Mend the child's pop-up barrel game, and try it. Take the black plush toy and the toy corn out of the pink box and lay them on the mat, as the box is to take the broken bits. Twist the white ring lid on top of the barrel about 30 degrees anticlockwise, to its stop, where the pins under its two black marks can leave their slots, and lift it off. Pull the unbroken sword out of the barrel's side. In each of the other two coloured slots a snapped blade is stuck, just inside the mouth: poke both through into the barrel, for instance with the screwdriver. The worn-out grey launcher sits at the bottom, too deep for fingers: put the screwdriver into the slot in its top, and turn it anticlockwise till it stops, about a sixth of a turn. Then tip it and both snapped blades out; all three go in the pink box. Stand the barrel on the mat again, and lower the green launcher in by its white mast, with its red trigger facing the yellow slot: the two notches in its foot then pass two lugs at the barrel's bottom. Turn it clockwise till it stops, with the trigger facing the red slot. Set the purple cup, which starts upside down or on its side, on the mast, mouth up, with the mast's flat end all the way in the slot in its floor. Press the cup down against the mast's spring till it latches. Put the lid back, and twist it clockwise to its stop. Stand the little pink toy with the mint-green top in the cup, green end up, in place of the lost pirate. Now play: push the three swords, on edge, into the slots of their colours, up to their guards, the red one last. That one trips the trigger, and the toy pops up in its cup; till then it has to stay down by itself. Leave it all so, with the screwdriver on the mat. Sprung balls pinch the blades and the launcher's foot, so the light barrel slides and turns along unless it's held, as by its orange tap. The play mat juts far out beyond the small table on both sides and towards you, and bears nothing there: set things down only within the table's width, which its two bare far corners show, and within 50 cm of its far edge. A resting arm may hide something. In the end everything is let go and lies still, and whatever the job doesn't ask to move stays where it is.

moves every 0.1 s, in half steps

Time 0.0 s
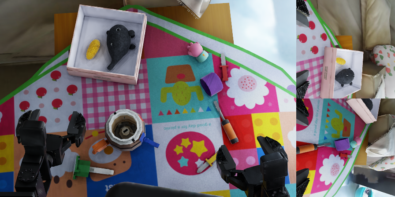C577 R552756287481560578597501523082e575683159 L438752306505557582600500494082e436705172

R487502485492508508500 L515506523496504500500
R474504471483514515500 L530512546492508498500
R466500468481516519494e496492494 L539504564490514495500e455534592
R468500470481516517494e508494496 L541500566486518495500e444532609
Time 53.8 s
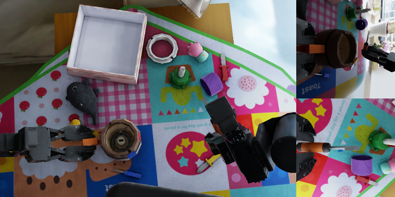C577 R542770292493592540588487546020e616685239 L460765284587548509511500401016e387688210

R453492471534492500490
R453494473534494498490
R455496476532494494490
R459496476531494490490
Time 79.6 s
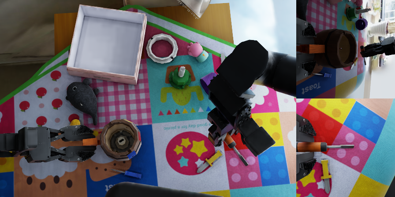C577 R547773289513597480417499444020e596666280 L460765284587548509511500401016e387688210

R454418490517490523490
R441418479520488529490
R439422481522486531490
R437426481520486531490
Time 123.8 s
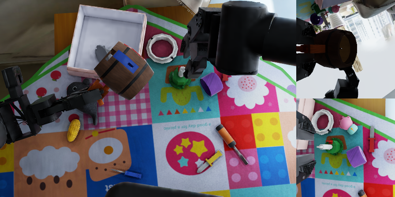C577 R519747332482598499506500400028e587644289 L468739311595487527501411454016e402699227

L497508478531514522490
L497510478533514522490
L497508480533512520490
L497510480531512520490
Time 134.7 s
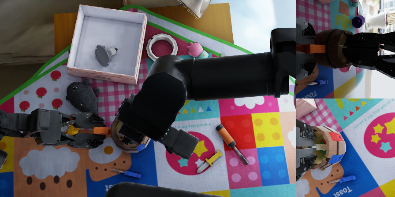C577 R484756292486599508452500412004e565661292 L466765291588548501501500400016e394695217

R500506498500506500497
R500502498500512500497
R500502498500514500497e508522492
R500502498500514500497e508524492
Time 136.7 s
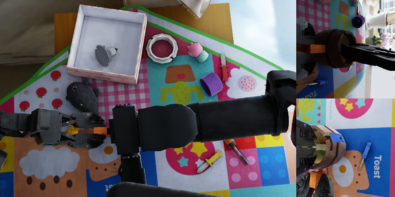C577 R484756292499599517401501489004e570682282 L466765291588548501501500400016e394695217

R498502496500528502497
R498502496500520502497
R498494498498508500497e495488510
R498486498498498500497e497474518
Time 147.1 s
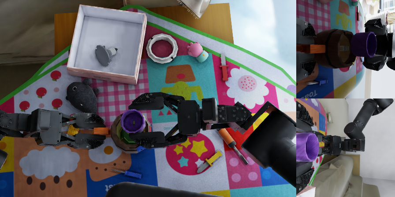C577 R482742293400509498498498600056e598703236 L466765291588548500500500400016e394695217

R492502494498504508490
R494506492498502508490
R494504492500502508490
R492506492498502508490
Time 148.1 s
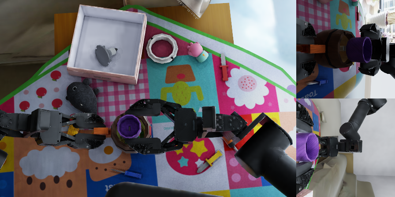C577 R480743291400502500500500600056e594706233 L466765291588548500500500400016e394695217

R502516504
R502522504
R500520504
R500518502
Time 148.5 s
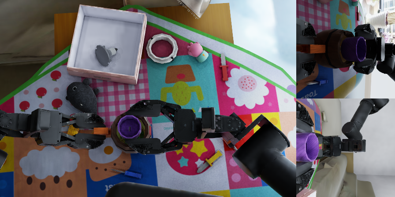C577 R480746291400501501501500600056e591707233 L466765291588548500500500400016e394695217

R502518502
R500512502
R500506504
R500504504
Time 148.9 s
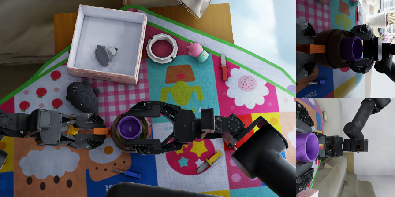C577 R480749291400501501501500600056e589708233 L466765291588548500500500400016e394695217

R500502502
R498500498
R500500498
R504500500
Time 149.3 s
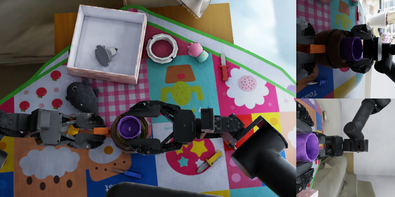C577 R480749291400501500500500600056e589708233 L466765291588548500500500400016e394695217

hold
R502500500
R500500500502500500514
R500502500500500500513
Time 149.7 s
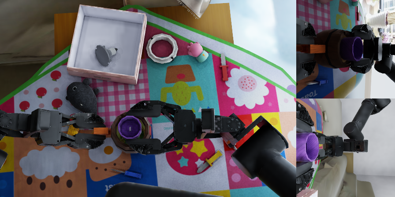C577 R480749291400501500500499600059e589708233 L466765291588548500500500400016e394695217

R500502502500500500511
R498500502500500500506
hold
hold
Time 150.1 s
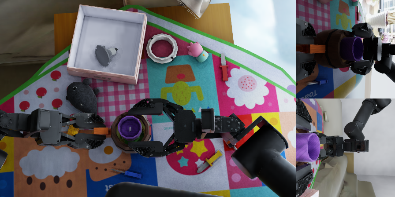C577 R480749291400501500500500600068e590707233 L466765291588548500500500400016e394695217

hold
R518476501502498496500
R536454500502498494500
R528452501507494482495
R506466496510488470495
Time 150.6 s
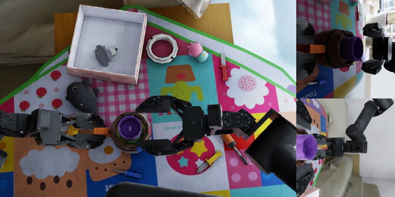C577 R485744291401512497497498600066e599702234 L466765291588548500500500400016e394695217

R496468498514486467491
R494472498514486467493
R494476496512486467491
R494478498512486467494
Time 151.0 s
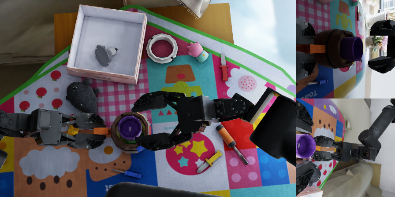C577 R485740291408538491487492599057e606694242 L466765291588548500500500400016e394695217

R492482498514486465491
R494484496514484465494
R494484496512484467491
R494488500512486467493e471494553
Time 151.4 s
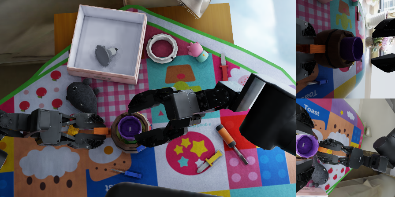C577 R485739291422562486474489596048e605690252 L466765291588548500500500400016e394695217

R492490498512486467491e463494556
R492492496512486467493
R494496498512486465491
R494498496512486465494
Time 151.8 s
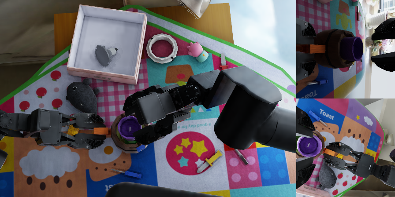C577 R484739291442580486463490592039e595688265 L466765291588548500500500400016e394695217

R496502498512486465491
R496506498512486465494
R498508498512486465491
R500512500512486465493
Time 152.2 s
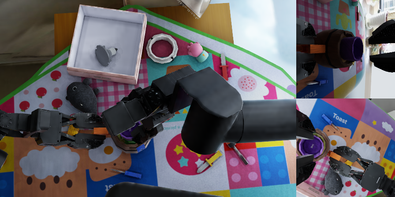C577 R484740290465593488452493587030e582681279 L466765291588548500500500400016e394695217

R502516502512486463491
R504516502512486463494
R504510504507492478500
R504508506505496484500
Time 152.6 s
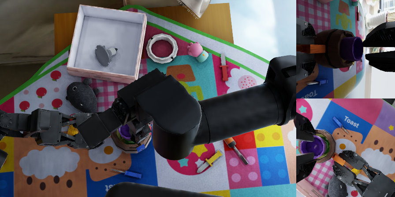C577 R484742290485599492444498583024e569673287 L466765291588548500500500400016e394695217

R504510504505496482500
R500504502505496490500
R504502504
R504502504
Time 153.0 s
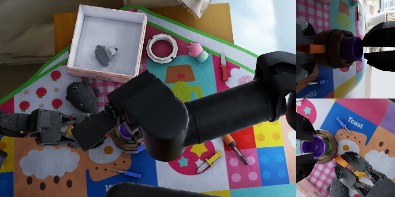C577 R484743291491599494443500582024e565670289 L466765291588548500500500400016e394695217

hold
hold
R502514502
R504526502
R504534498
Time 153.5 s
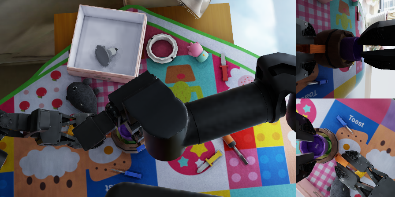C577 R484745291491599495443499582024e565671288 L466765291588548500500500400016e394695217

R502536496
R502524496
R502522496
R500522498
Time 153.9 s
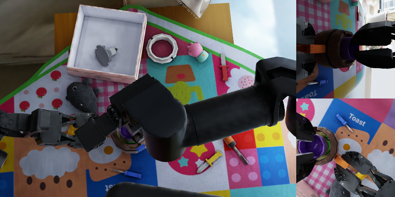C577 R484750291491599494443499582023e565674287 L466765291588548500500500400016e394695217

R502524498
R502516498
R502514498
R500516496
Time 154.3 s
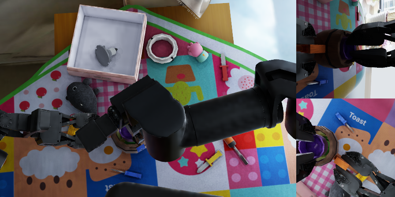C577 R484753292491599494443499582023e566676286 L466765291588548500500500400016e394695217

R500520496
R502520496
R502514496
R502510496
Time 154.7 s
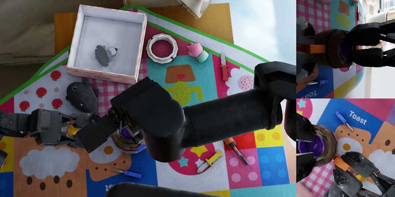C577 R484755292491599495443499582023e566676286 L466765291588548500500500400016e394695217

R502510496
R502510496
R502510496
R502510496
R502510496
R502510496
R502510496
R504484498
R504458498
R511448525500512502505
R513454553500522506505
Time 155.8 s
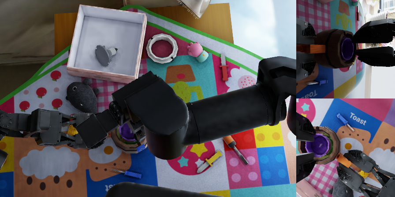C577 R486748294490599494447500585025e567674287 L466765291588548500500500400016e394695217

R515470549500520506500
R515482553500520508511
R521492561498524508510
R521496557498524506508
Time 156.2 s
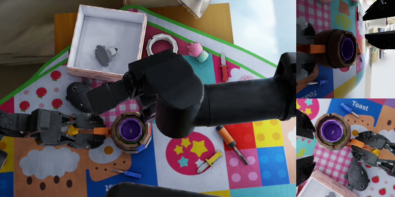C577 R490745306485599496461498592034e572674286 L466765291588548500500500400016e394695217

R519502555500524506512
R521506561500526508510
R521508555498524508508
R519514555498524508512
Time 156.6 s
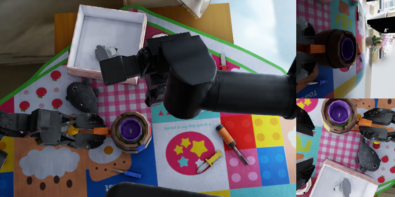C577 R494746317479598498477497597046e575676284 L466765291588548500500500400016e394695217

R521520559498526508510
R523520555498524506508
R521524553498522506512
R521530555498524508510
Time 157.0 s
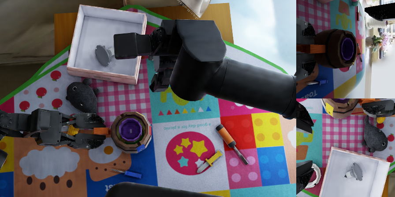C577 R498751329475597501493497600058e576679282 L466765291588548500500500400016e394695217

R521532555498524508508
R519536553498524506512
R519542553498524506510
R519544551498522508507
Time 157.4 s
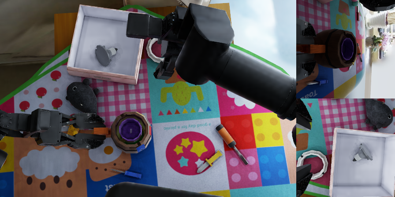C577 R502758340471596505510497599070e573683280 L466765291588548500500500400016e394695217

R520542545498520506511
R516536537498518504508
R511530527498514504506
R509524523498510504500
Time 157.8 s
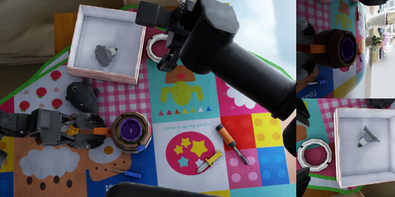C577 R505765348469595508520498598079e570685279 L466765291588548500500500400016e394695217

R507520518498508504500
R503512512498506502500
R504512508498506502500
R502510508
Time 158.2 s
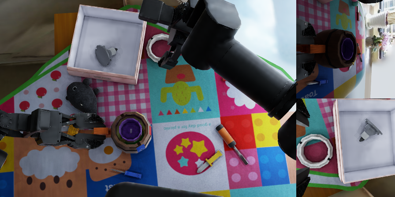C577 R506767350468595508524500597079e568685279 L466765291588548500500500400016e394695217

R503510510500504502500
R502510508500506502500
R502512508
R502512506500504502500
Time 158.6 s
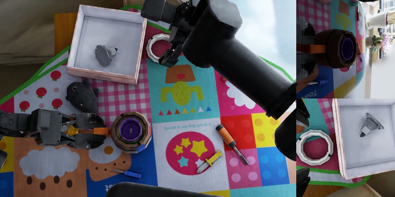C577 R507769353468594510527499596079e567686279 L466765291588548500500500400016e394695217

R500506504
hold
R496500498
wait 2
R492514500
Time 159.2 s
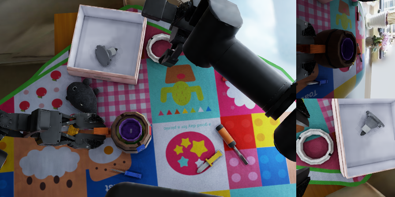C577 R507770353468594510528499596079e567686279 L466765291588548500500500400016e394695217

R490526501
R490530499
R496526500
R496520500
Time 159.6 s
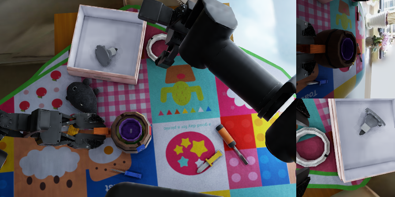C577 R504774353467594510528499596079e563687279 L466765291588548500500500400016e394695217

R498518500
R498516500
R498516500
R496516500
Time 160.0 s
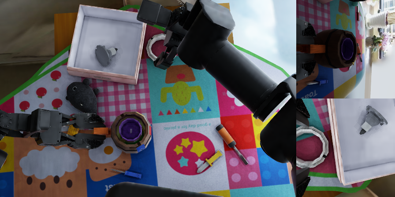C577 R504777354467594510528500596079e560687279 L466765291588548500500500400016e394695217

R498512500e494490508
R502506500e500490508
R508500506
R504500504500500498460
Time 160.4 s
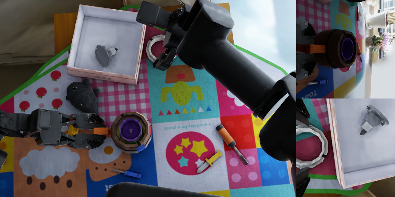C577 R503779353467594510528500596078e560686280 L466765291588548500500500400016e394695217

R502500502500500500460
R500500502500498500460
R502502500500500500460
R502502498500500500460
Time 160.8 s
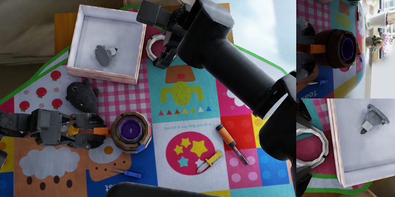C577 R503779354467594510528500596072e559686280 L466765291588548500500500400016e394695217

R500500500500500500460
hold
hold
hold
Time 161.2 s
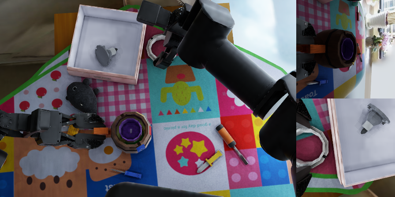C577 R504779354467594510528500596072e560686280 L466765291588548500500500400016e394695217

hold
R498470494
R501442490
R500426460502504500490
R500422430502506502490
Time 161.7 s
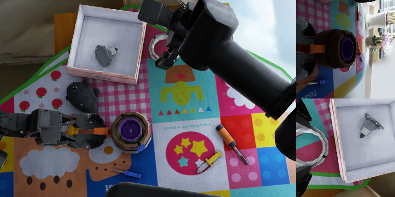C577 R505768348469594511531500595072e568686279 L466765291588548500500500400016e394695217

R493430411500504504490
R491434411500506502490
R488440421502506502490
R486446429502504502490
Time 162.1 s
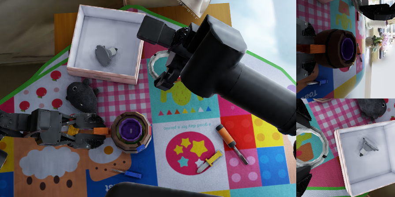C577 R505756331469594512536500593072e577689274 L466765291588548500500500400016e394695217

R485456437500504502490
R485460443500504502490
R487464449500508498490e532432544
R489454449504510496490e526432543
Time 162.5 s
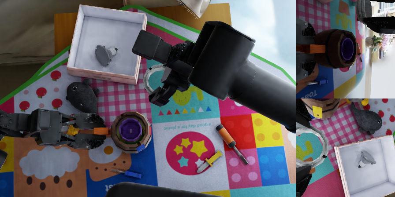C577 R501753322467594511537502593072e580687275 L466765291588548500500500400016e394695217

R479452435502512496490e512452533
R472452422502512498490e501474520
R462456416502512498490e487494509
R456466416500512498490
